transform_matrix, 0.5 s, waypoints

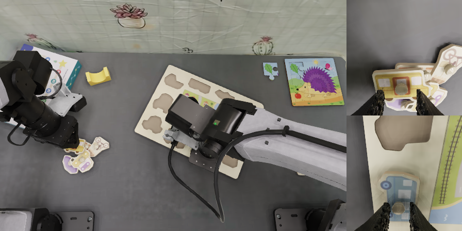R 170 -56 25, 0 0 -100, 91 -41 0, 22. L 196 278 34, -23 -17 -96, -28 -93 23, 33. Camera 82 33 627, 29 -2 -96, -1 -100 1
right matrix: 0.413 0.911 -0.004 0.170 0.911 -0.413 -0.002 -0.056 -0.003 -0.003 -1.000 0.025; gripper: 0.022
left matrix: 0.930 -0.284 -0.235 0.196 -0.326 -0.930 -0.168 0.278 -0.171 0.232 -0.958 0.034; gripper: 0.033

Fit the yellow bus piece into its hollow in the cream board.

right matrix: 0.420 0.908 -0.012 0.169 0.908 -0.420 -0.009 -0.058 -0.013 -0.008 -1.000 0.026
left matrix: 0.928 -0.294 -0.230 0.196 -0.335 -0.927 -0.166 0.275 -0.165 0.232 -0.959 0.027; gripper: 0.032
